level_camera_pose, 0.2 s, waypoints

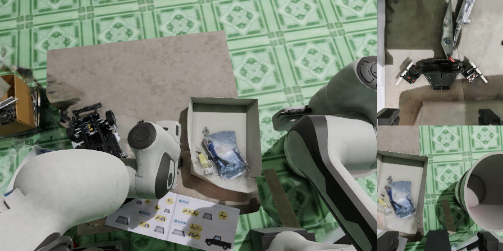R 294 674 207, 2 100 1, 100 -2 9, 78. L -38 904 164, 24 97 -2, 8 0 100, 78. Camera 989, 0 96 29, 100 0 0
R574669302502600501600498509078 L490726291524597498508500600078

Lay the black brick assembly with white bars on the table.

L492727291525597499505500600078
